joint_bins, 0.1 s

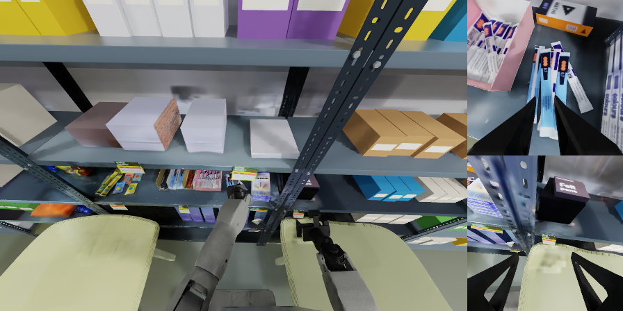R joints 32 -9 -4 118 0 -35 0, 413 -296 114, 79 -8 -61, 2 -99 16, 89. L joints 9 -1 -24 -76 33 32 -44, 634 52 38, 65 16 -74, 23 -97 -1, 30. Torso joints -65. Base. Camera 157 60 842, 69 -1 -73, 0 -100 1

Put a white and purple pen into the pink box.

128 128 128 128 128 128 128 255 129 128 128 131 128 126 129 88 128 128 128 128
